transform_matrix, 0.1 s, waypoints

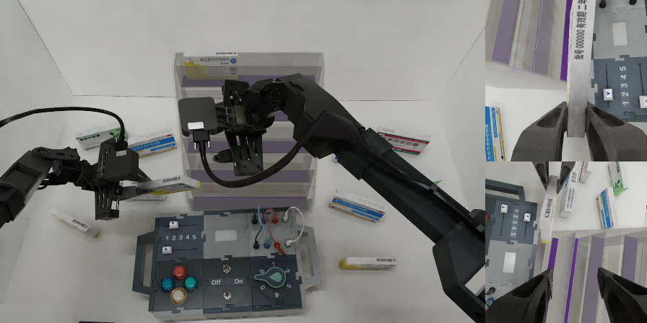R 350 63 331, 14 52 -84, 94 18 27, 42. L 324 214 207, 21 -62 -75, -97 -7 -22, 12. Camera 14 7 862, 49 2 -87, 3 -100 0
right matrix: -0.294 0.945 0.144 0.350 0.834 0.180 0.522 0.063 0.467 0.274 -0.841 0.331; gripper: 0.042
left matrix: -0.083 -0.974 0.210 0.324 -0.779 -0.068 -0.623 0.214 0.621 -0.216 -0.754 0.207; gripper: 0.012

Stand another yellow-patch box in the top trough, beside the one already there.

right matrix: -0.286 0.948 0.142 0.350 0.835 0.174 0.522 0.063 0.470 0.268 -0.841 0.331; gripper: 0.044
left matrix: -0.088 -0.965 0.249 0.345 -0.746 -0.102 -0.658 0.181 0.660 -0.243 -0.711 0.225; gripper: 0.006
